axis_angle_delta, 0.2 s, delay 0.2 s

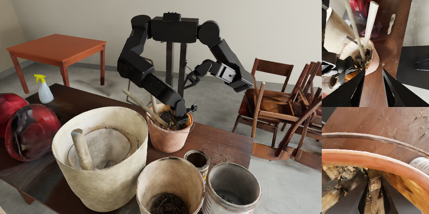R 418 119 121, -5 13 -99, 81 59 4, 29. L 237 106 260, 37 -63 -68, -91 -10 -40, 40. Camera 1219 214 798, -80 -20 -56, -24 97 0

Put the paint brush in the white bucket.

right position: -0.9 0.4 2.6; rotation: -0.38 -0.92 0.07 0.5; gripper: 0.0
left rotation: -0.87 0.48 0.07 0.1; gripper: 4.0
